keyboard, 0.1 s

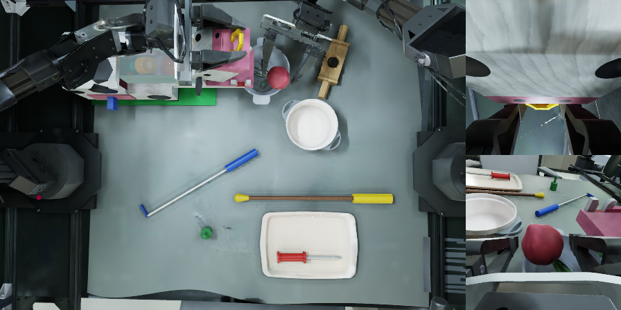R 62 778 203, -34 31 -89, -94 -19 29, 61. L -19 589 215, 100 9 -1, 1 1 100, 39. Camera 859, -5 100 3, 100 5 0

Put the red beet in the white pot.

R> f1 s1 L> x6
